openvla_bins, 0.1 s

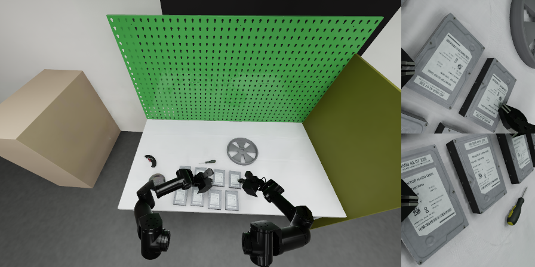R 317 387 1288, -60 10 79, 56 -65 51, 0. L 81 378 1265, 59 26 76, 43 70 -57, 4. Camera 1299, 0 -62 -79

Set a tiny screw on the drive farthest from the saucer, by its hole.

128 128 128 128 128 128 0 140 129 127 129 132 128 0
